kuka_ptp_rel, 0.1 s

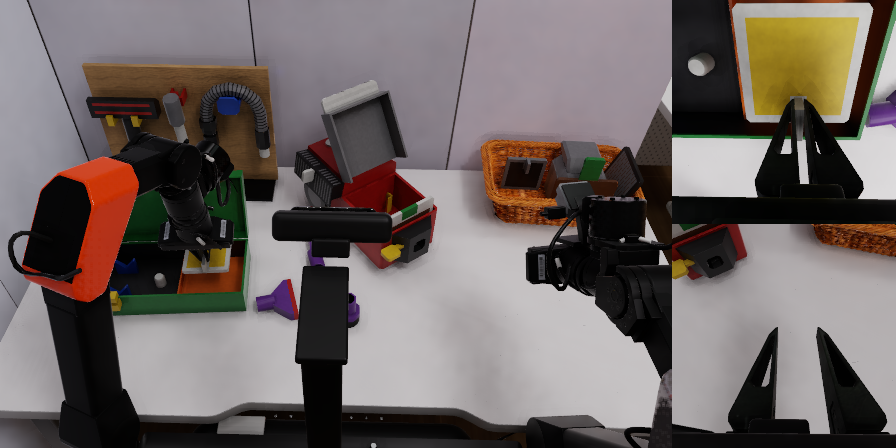R joints 4 56 -58 39 5 -5, 201 -310 212, 81 12 -57, 16 -99 1, 27. L joints -21 103 -85 60 5 -28, 285 227 91, 18 1 -98, 7 -100 0, 6. Camera -385 -19 859, 70 2 -71, 3 -100 0

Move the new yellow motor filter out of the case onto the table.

R: GRIP(28.0)
L: PTP_REL {A1 -0.84, A2 -1.62, A3 1.71, A4 0.23, A5 0.63, A6 -5.30}
L: GRIP(0.0)
